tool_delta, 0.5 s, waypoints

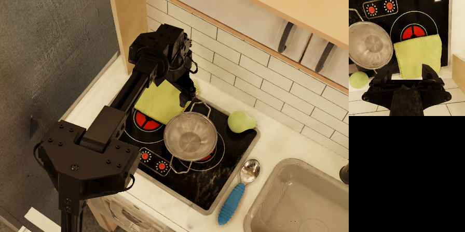R -3 769 421, 3 100 2, -73 1 68, 56. Camera 838, 0 90 43, 100 0 0

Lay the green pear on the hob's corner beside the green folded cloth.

R468400491501489571500
